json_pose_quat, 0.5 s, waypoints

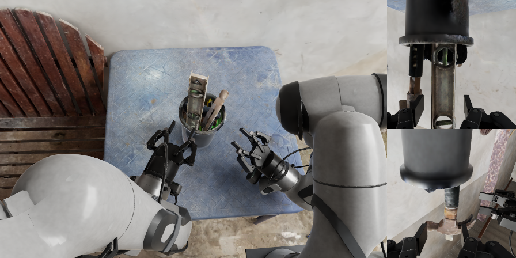R 394 -212 233, 54 73 41, -79 61 -3, 50. L 409 -38 290, 89 -45 -6, 45 89 0, 58. Camera 78 -11 1005, 42 -7 -91, -7 -100 5
{"right": {"position": [0.394, -0.212, 0.233], "rotation": [0.756, -0.254, 0.481, 0.363], "gripper": 0.050}, "left": {"position": [0.409, -0.038, 0.290], "rotation": [0.666, 0.167, 0.710, -0.158], "gripper": 0.058}}

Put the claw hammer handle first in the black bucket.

{"right": {"position": [0.393, -0.214, 0.224], "rotation": [0.753, -0.264, 0.481, 0.363], "gripper": 0.049}, "left": {"rotation": [0.665, 0.167, 0.710, -0.158], "gripper": 0.057}}
